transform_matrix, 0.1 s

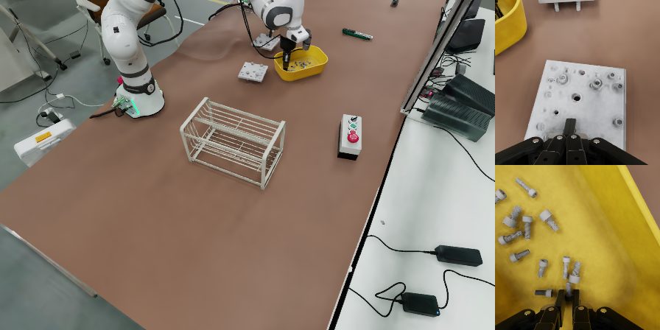R 416 -6 18, 0 0 -100, 38 -92 0, 13. L 241 174 50, 7 -53 -85, -99 -14 0, 0. Camera 861 -1133 869, -30 51 -81, 87 50 -1
right matrix: 0.924 0.382 0.001 0.416 0.382 -0.924 -0.004 -0.006 0.000 0.004 -1.000 0.018; gripper: 0.013
left matrix: 0.119 -0.990 0.072 0.241 -0.838 -0.139 -0.528 0.174 0.533 0.003 -0.846 0.050; gripper: 0.000

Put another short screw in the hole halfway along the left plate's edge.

right matrix: 0.924 0.383 0.003 0.417 0.383 -0.924 -0.001 -0.005 0.003 0.003 -1.000 0.016; gripper: 0.014
